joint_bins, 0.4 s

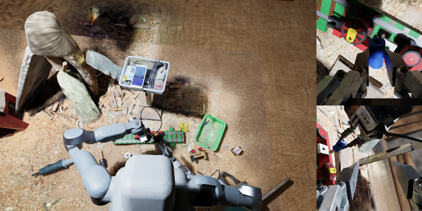R joints -71 32 -41 117 -40 -25 36, 281 -40 298, 81 55 -19, 34 -17 93, 50. L joints 5 -48 63 -104 28 7 59, 373 60 187, 9 -21 -97, -48 85 -23, 20. Camera 25 -30 1568, 40 1 -92, 3 -100 0

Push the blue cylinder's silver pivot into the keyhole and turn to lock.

128 128 128 128 128 128 128 127 119 115 148 131 162 111 138 0
